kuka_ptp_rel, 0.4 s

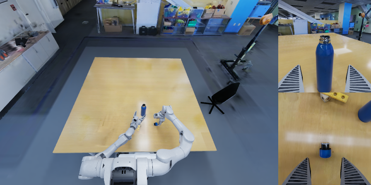R joints -31 -63 -66 -90 -7 -18 75, 526 -331 100, 5 11 -99, 99 9 6, 80. L joints 78 14 47 -101 -21 19 26, 604 -121 172, 88 -39 -27, -41 -91 0, 115. Camera -91 -61 1401, 64 -3 -77, -1 -100 2

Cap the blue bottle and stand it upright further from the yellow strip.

R: PTP_REL {A1 -1.11, A2 4.04, A3 -4.40, A4 6.47, A5 0.16, A6 2.14, A7 -6.21}
R: GRIP(68.0)
L: PTP_REL {A1 -8.77, A2 -8.42, A3 0.56, A4 19.30, A5 0.32, A6 -6.01, A7 -3.65}
L: GRIP(108.3)
